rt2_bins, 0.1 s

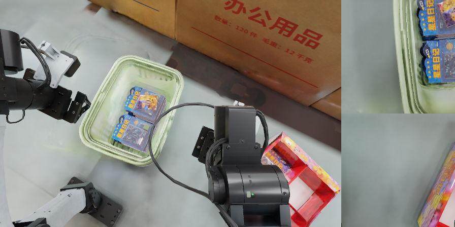R 295 -68 283, 43 3 -90, 11 -99 2, 83. L 219 315 297, 41 4 -91, 6 -100 -2, 98. Camera 147 -5 783, 30 16 -94, 48 -87 0

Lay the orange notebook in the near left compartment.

0 129 139 126 128 128 130 41 126 131 127 128 129 129 0
